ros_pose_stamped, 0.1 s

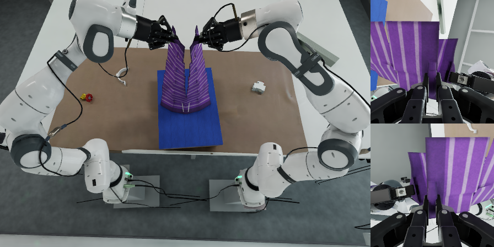R 413 -43 600, 8 90 -43, -12 -42 -90, 12. L 410 48 604, 25 -81 -53, 24 -48 84, 12. Camera -197 -1 1182, 40 0 -92, 2 -100 1
right_pose: {position: {x: 0.4125, y: -0.0431, z: 0.6000}, orientation: {x: -0.843, y: 0.071, z: -0.003, w: 0.534}}
right_gripper: {position: 0.0116}
left_pose: {position: {x: 0.4096, y: 0.0482, z: 0.6043}, orientation: {x: 0.859, y: 0.170, z: 0.053, w: 0.479}}
left_gripper: {position: 0.0117}

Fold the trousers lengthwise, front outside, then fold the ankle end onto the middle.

right_pose: {position: {x: 0.4041, y: -0.0075, z: 0.6402}, orientation: {x: -0.831, y: -0.007, z: 0.029, w: 0.555}}
right_gripper: {position: 0.0001}
left_pose: {position: {x: 0.3955, y: 0.0621, z: 0.6395}, orientation: {x: 0.862, y: 0.080, z: 0.015, w: 0.500}}
left_gripper: {position: 0.0000}
